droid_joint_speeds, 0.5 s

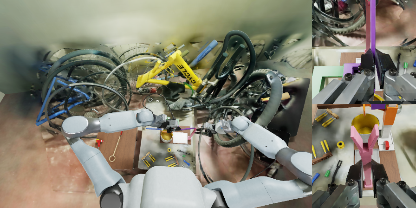R joints -95 -33 30 104 71 20 -51, 375 -212 200, 2 74 -67, 100 -2 0, 12. L joints 135 50 -90 -112 -81 14 22, 376 -109 233, -2 -78 -63, -100 2 0, 5. Camera 79 34 1187, 46 3 -89, 5 -100 -1

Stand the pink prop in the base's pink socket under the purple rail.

[-0.09, 0.00, 0.03, -0.02, -0.03, 0.03, 0.05, 1.00, 0.00, 0.00, 0.00, 0.00, 0.00, 0.00, 0.00, 1.00]
